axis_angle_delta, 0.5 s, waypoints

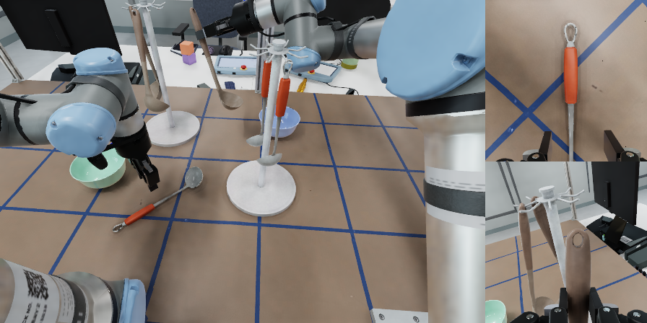R 691 187 355, 23 90 -38, 94 -30 -16, 21. L 359 294 105, 0 0 -100, 70 72 0, 50. Camera -35 30 598, 70 4 -71, 7 -100 2

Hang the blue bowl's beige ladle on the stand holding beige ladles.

right position: -0.4 4.8 1.9; rotation: 0.38 -0.88 0.29 12.7; gripper: 0.0
left position: 0.0 0.0 0.0; rotation: -0.16 0.98 -0.11 0.1; gripper: 5.0
